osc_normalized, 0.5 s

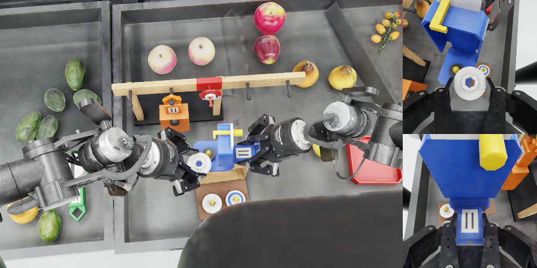R 344 -52 209, 0 62 -79, 100 -1 0, 39. L 310 54 252, 13 -55 -83, -96 -28 4, 52. Camera 101 48 1053, 33 0 -94, -1 -100 0

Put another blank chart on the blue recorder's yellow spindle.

[0.000, 0.000, 0.000, 0.000, 0.000, 0.000, 1.00, 0.142, -0.067, -0.004, 0.028, -0.007, 0.005, -0.05]
